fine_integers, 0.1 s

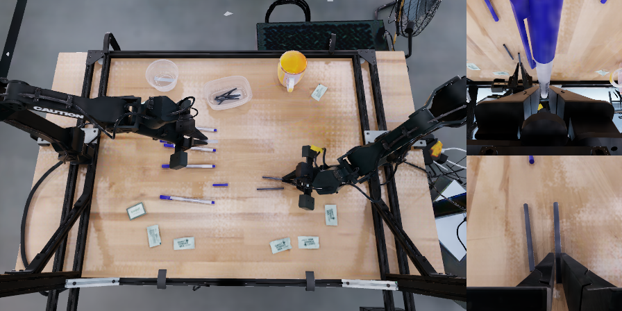R -77 -168 26, 9 76 -64, 99 -12 0, 4. L -2 71 154, 0 -76 -65, 100 -1 0, 8. Camera -309 -17 972, 31 1 -95, 1 -100 -1
-7686,-16825,2563,-18183,-16139,-8454,436,-218,7128,15361,17158,17026,-7880,805

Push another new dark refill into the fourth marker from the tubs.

-7695,-16724,3397,-18118,-15947,-8590,0,-222,7135,15347,17154,17042,-7890,0
